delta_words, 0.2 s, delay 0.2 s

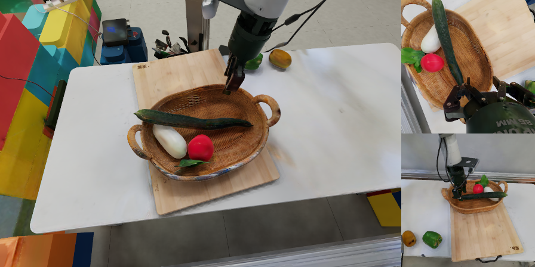R 79 406 366, -18 98 0, 13 2 99, 65. Camera 555, 0 89 45, 100 -1 0

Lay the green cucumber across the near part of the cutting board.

R left 81 up 9 near 76 tipaway 1 ccw 8 tipleft 2 close 1
